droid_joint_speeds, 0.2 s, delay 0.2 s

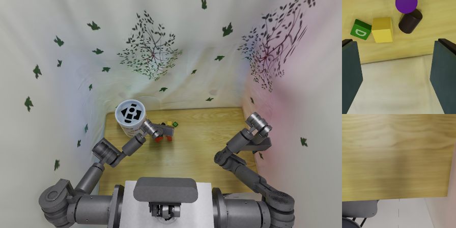R joints -52 107 121 -116 133 -133 125, 319 -411 231, 0 -1 -100, 2 -100 1, 82. L joints 27 101 137 61 -18 -87 -39, 498 56 135, 54 -6 -84, 15 99 2, 46. Camera -19 -18 1266, 48 2 -88, 3 -100 -1

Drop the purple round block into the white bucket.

[0.00, 0.00, 0.00, 0.00, 0.00, 0.00, 0.00, 0.00, 0.14, -0.25, 0.18, -0.26, -0.14, 0.57, 0.22, 0.45]
